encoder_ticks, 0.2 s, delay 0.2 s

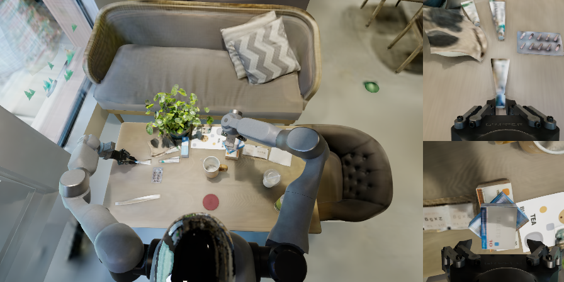R joints -148 -73 82 77 -9 11 -53, 596 -121 142, 26 -8 -96, 27 96 -1, 89. L joints 7 -38 71 -31 -41 -30 69, 494 447 11, 5 -53 -85, -100 -8 -1, 16. Camera 12 -33 1296, 44 3 -90, 3 -100 -2
364,1214,2982,2927,1944,2173,1445,89,2127,1618,2851,1699,1579,1706,2828,16

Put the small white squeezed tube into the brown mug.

373,1246,2991,2959,1965,2157,1441,90,2109,1643,2857,1649,1594,1732,2820,6
